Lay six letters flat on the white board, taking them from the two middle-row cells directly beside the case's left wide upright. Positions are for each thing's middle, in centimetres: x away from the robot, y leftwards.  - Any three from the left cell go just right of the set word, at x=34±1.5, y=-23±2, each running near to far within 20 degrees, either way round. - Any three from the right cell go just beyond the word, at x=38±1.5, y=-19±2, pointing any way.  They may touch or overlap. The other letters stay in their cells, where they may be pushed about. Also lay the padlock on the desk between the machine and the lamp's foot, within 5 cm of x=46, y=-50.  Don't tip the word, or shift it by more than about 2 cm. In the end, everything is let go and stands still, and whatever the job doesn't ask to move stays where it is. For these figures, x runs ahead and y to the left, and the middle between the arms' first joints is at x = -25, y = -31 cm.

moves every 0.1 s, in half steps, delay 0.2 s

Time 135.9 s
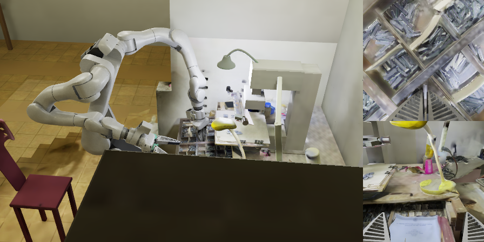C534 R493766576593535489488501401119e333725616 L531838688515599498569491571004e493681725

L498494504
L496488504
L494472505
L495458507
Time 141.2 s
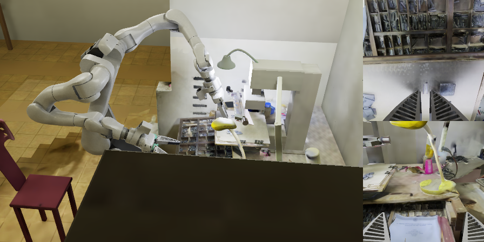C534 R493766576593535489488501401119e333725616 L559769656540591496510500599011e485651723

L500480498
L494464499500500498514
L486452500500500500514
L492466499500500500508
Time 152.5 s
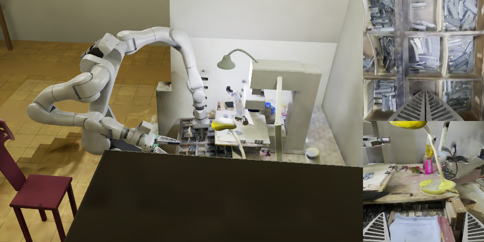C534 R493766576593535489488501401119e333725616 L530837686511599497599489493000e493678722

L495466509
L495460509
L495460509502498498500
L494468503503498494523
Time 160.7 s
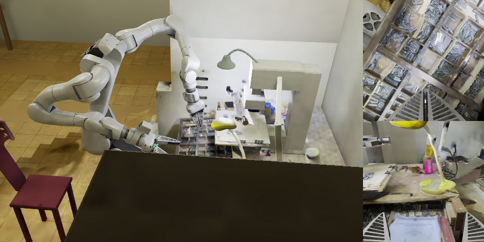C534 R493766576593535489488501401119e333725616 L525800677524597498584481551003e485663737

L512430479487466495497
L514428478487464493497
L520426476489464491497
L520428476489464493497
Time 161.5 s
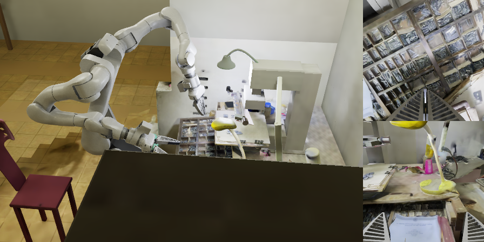C534 R493766576593535489488501401119e333725616 L529772668532595496546488588003e478652741

L557466468489470493497
L567482467491474493497e513482454
L559494471492478497497e513482452
L563498469493484495497
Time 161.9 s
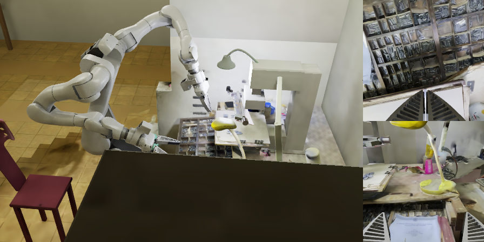C534 R493766576593535489488501401119e333725616 L538763661537593496525494597003e479649737

L569508470493484495497
L561516473494486499497
L546530483496490500497
L535542490e518514466
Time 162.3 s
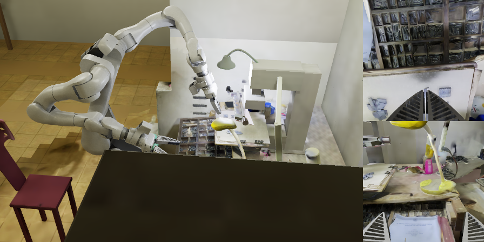C534 R493766576593535489488501401119e333725616 L551762655540592496513499599003e482648728

L522534496e511506475
L514516498
L510514501
L506516503
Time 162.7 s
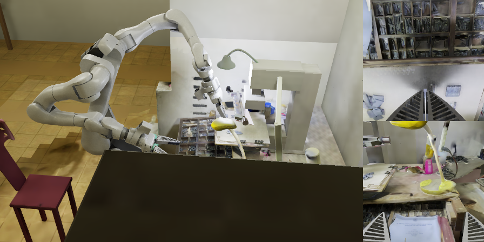C534 R493766576593535489488501401119e333725616 L556768653540592496510500599003e485650722

L502514504
L502508504500498498514
L502508504500498498505
L502506504e499494492
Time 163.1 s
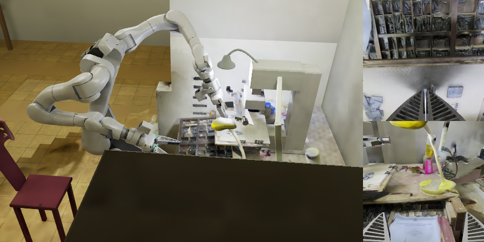C534 R493766576593535489488501401119e333725616 L557769653540592496510500600004e486651722

L503506506e499492492
L504496500500500500506
L504498502500500500506
L502492504
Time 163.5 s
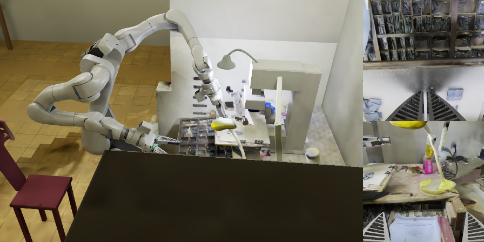C534 R493766576593535489488501401119e333725616 L557770653540591496510500600006e486650721

L500486504
L494470505500498500512
L488456503500498500512
L494468503500500498507
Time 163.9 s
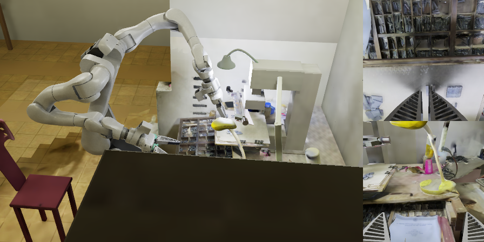C534 R493766576593535489488501401119e333725616 L557768653540592496510500600013e485649721

L500488502
L502498502
L504498504
L504498504
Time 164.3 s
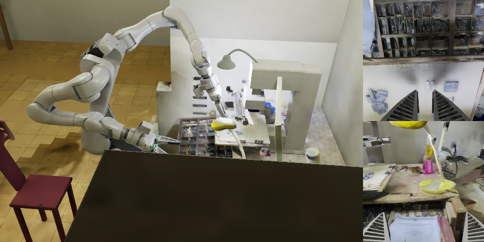C534 R493766576593535489488501401119e333725616 L555764653540592496510500600021e483646723

L504498504
L504500504
L504500504
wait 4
L486482518500500498540
L471464533499500494540
L468450540499498492539
L468448540499498492521
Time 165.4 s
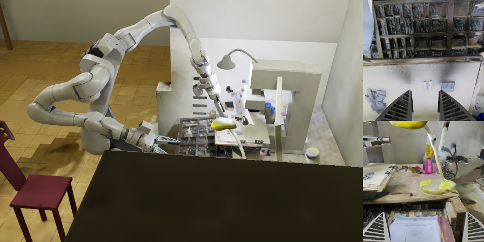C534 R493766576593535489488501401119e333725616 L553761655541591496510500599049e482645725

L482468524499500494510
L497488508e487486507
Le496490496
L500496496
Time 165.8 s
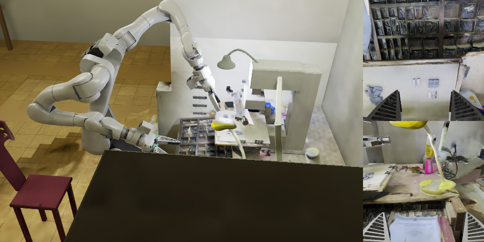C534 R493766576593535489488501401119e333725616 L548754661545589496510500600078e476641734

L498498496
hold
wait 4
R502504500e502504498
R508518501504506500500e506512495
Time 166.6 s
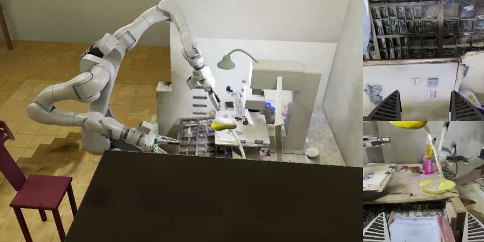C534 R493766576593535489488501401119e333725615 L548754661545589496509499600078e475640734

R517538506510510501500e511524491
R526554517514512502500e518538484
R529574529517514506500e524546479
R529590543515514510500e529552475
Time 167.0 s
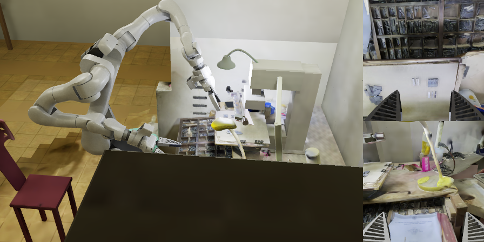C534 R494771576592536486483505402119e335728614 L548754661545589496510500600078e475640734

R526602558512510515500e533554472
R522606570508508517500e537556470
R512606575504506520500e539554468
R502600574498502520500e539548466
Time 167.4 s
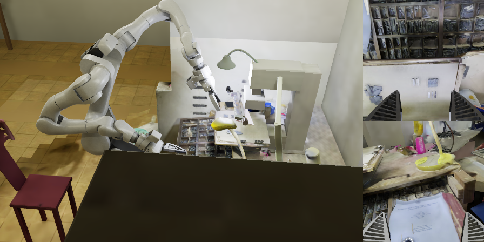C534 R498791585587546480472513405119e340737610 L548754661545589496510500600078e475640734

R495590565492498519500e537544468
R490576553490498517500e535538470
R486562542490498515500e531532474
R489544527489498511500e526524479
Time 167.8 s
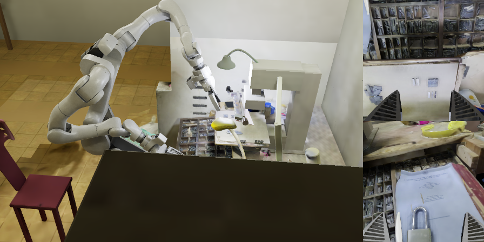C534 R497811599579557477468506405119e347746604 L548754661545589496510500600078e475640734

R494526515493498507500e517514486
R499510508e507506493
R501504506
R500502504
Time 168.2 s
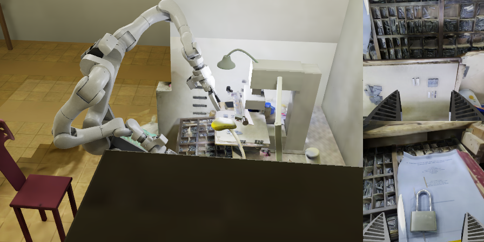C534 R495818603575561474468499405119e351750601 L548754661545589496510500600078e475640734

R498502504
R498502504
R500502504
R500502504
R500502504
R498502504
R498502504
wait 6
R518518496500498498466
R535534490500496496466
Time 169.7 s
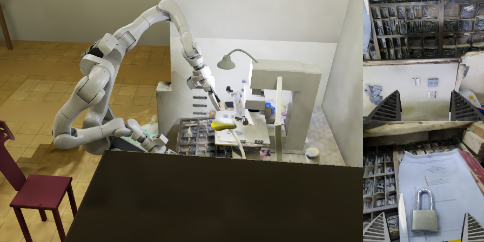C534 R495819604575562475469498405119e352750600 L548754661545589496510500600078e475640734

R538534484500498496472
R533530484498500496492e522514514
R525526487500500498495e518510516
R521522488
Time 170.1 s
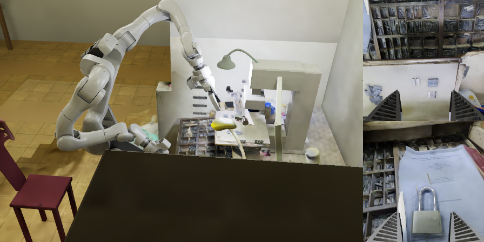C534 R500826604576561476471499404075e355753599 L548754661545589496510500600078e475640734

R513512491498502498489
R507506493500502498489
R505498493500500498460
R506496495500500498460
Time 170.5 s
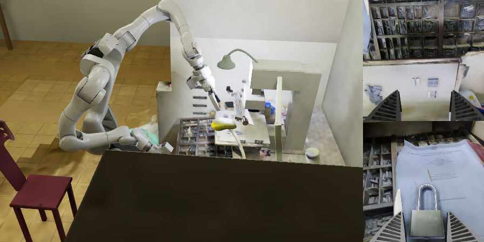C534 R502830603576561476471499404063e358754601 L548754661545589496510500600078e475640734

R505496493498500498460
R505496493498502498460
R503496494500502498460
R504488496
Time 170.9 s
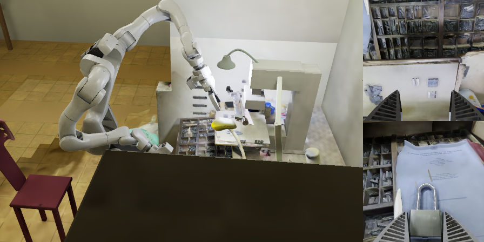C534 R502830603576561476471499404053e358755601 L548754661545589496510500600078e475640734

R504480496
R513440491
R521406486
R517432486
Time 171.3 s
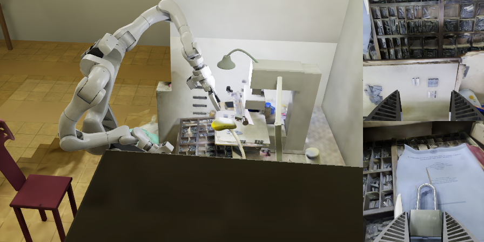C534 R503827603576560476471499404053e358755602 L548754661545589496510500600078e475640734

R509474491
R503496492
R505494491
R505494491
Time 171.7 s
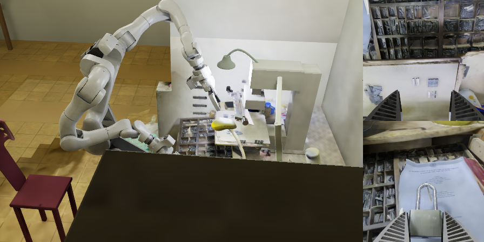C534 R505818602576561477471499404053e358755602 L548754661545589496510500600078e475640734

R503494492
R503496492
R503496494
R503496494
R503496494
R503496494
R503496492
R503496494
R502496496
R502498498
hold
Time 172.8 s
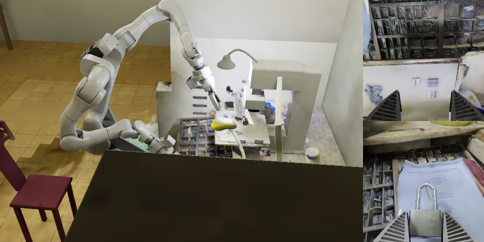C534 R505817601576560476471499404053e359755601 L548754661545589496510500600078e475640734

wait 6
R520464476498490500490
R537432454498482498490
R547414449500478496490
R545416455500478498490
R556420458498478500490
R566424463500478500490
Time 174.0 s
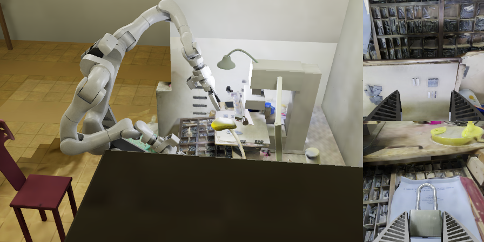C534 R513805591579560484481499402053e365759594 L548754661545589496510500600078e475640734

R572440474500482498490
R571456484498486498490
R567468487500488500490
R571476490500490500490e591504452
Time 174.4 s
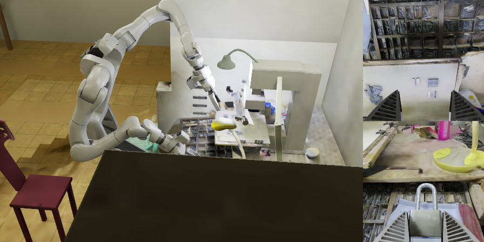C534 R525792583580560494494499400053e382765586 L548754661545589496510500600078e475640734

R574486496498492502490e589498450
R576490492496494502490
R577494502498494500490
R575498508500494502490
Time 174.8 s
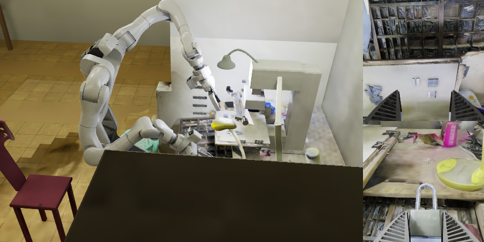C534 R539789581580561499500499400053e400766578 L548754661545589496510500600078e475640734

R575498506e570482462
R577500504498496500490e568476456
R578500498498496500490
R574498500500496500490
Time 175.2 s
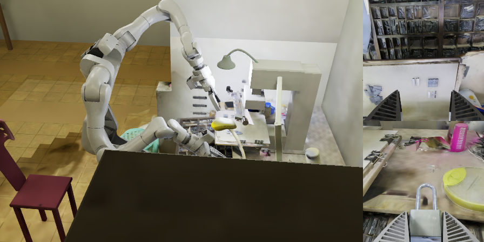C534 R554790583578562502503499400053e415763574 L548754661545589496510500600078e475640734

R546494499
R538500498e529482475
R540510502498498500490e531480472
R542508495
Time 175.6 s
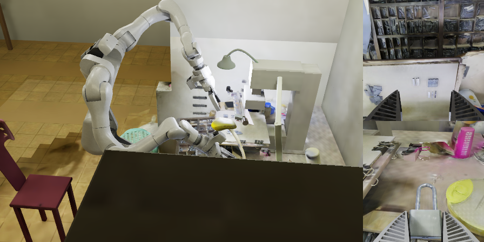C534 R565791584578562504505499400053e425760570 L548754661545589496510500600078e475640734

R530502499
R520506500
R516512502e513490489
R514512502e511490487
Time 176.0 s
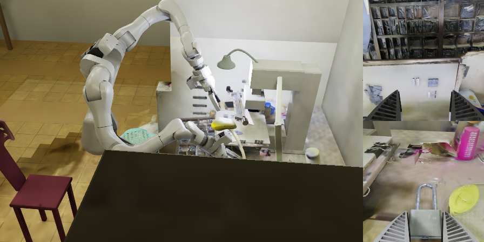C534 R572793583578563504506499400053e430757567 L548754661545589496510500600078e475640734

R512508497
R510508501
R509508505
R504508502
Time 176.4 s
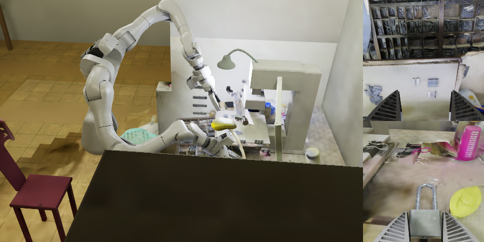C534 R574795583578562504506499400053e431756566 L548754661545589496510500600078e475640734

R502512502
R500512502
R498510500
R496508500
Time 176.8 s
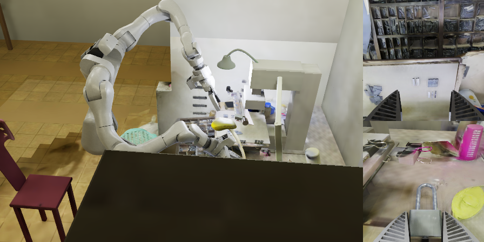C534 R576796584578562504506499400053e431756566 L548754661545589496510500600078e475640734

R496508500498498502518
R496506500498498502518
R496504500500498502517
R496504502
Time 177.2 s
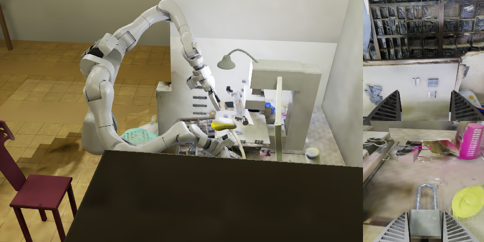C534 R576796583578562504506499400059e431756566 L548754661545589496510500600078e475640734

R498504502
R498504502
R496504502
R496506502
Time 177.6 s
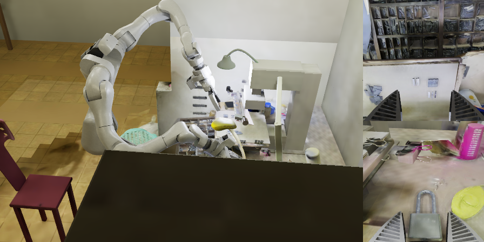C534 R576796583578562504506499400069e432756566 L548754661545589496510500600078e475640734

R496506502
R496506502
R496504502
R496504502
R496504502
R496504502
R496504502
R496502502
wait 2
R488486501
R478468500500500498500
R459448494500502486500
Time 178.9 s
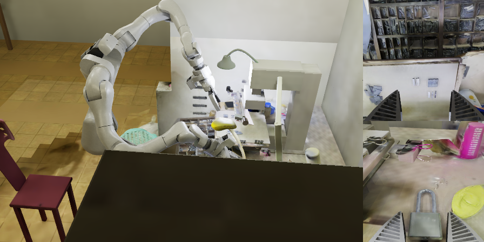C534 R575796584578563505507499400069e430756565 L548754661545589496510500600078e475640734

R439440496502500478500
R454472501501500488500
R480502500
R498502498
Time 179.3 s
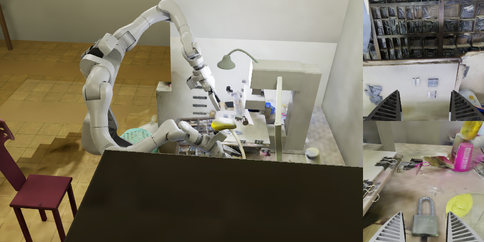C534 R568785583584555505507498400069e422758563 L548754661545589496510500600078e475640734

hold
hold
hold
hold
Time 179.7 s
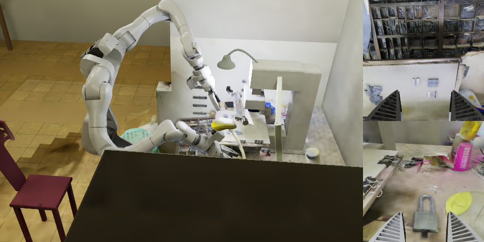C534 R567785583584555504506498400069e419758562 L548754661545589496510500600078e475640734

hold
hold
hold
hold
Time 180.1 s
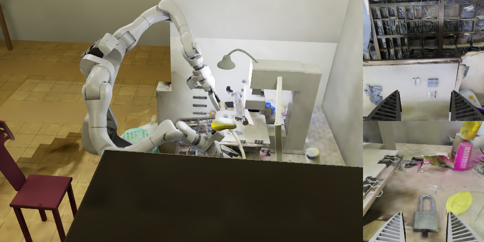C534 R566785583584555504506498400069e419758562 L548754661545589496510500600078e475640734

hold
hold
hold
hold
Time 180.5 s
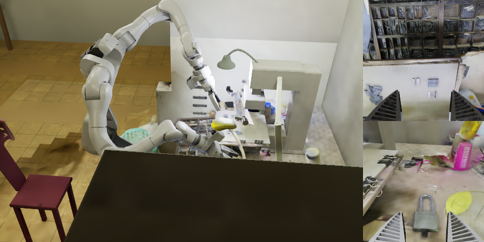C534 R566785583584555504506498400069e419758562 L548754661545589496510500600078e475640734

done
